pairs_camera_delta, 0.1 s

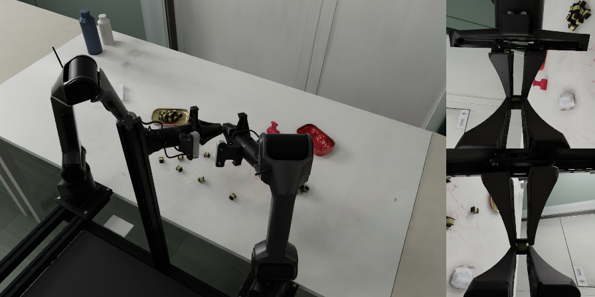R 12 -58 1123, -48 -49 73, 9 -85 -52, 12. L -18 -56 1116, 92 -17 35, -5 84 54, 12. Camera 925, 0 -69 -72

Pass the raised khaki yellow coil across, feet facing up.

R: position x=+0 y=+0 z=+0 grip=+21 | L: position x=+0 y=+0 z=+0 rotation rx=+0.0 ry=+0.0 rz=+0.0 grip=-6
